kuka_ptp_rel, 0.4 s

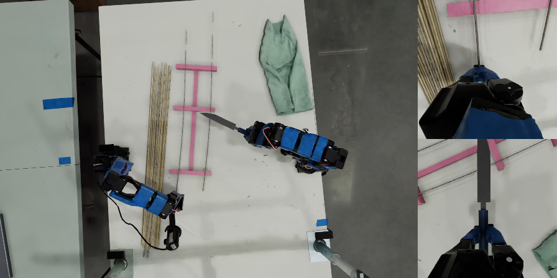R joints 24 -9 5 79 -93, 86 -113 109, 9 24 -97, 89 -45 -3, 15. L joints 31 19 0 69 26, -125 118 33, -1 -4 -100, -16 -99 4, 2. Camera 27 24 809, 6 -1 -100, -2 -100 1

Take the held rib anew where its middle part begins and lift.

R: PTP_REL {A1 0.00, A2 0.00, A3 0.00, A4 0.06, A5 0.03}
R: GRIP(0.0)
L: PTP_REL {A1 -2.45, A2 -6.03, A3 1.39, A4 4.28, A5 -1.89}
L: GRIP(14.6)
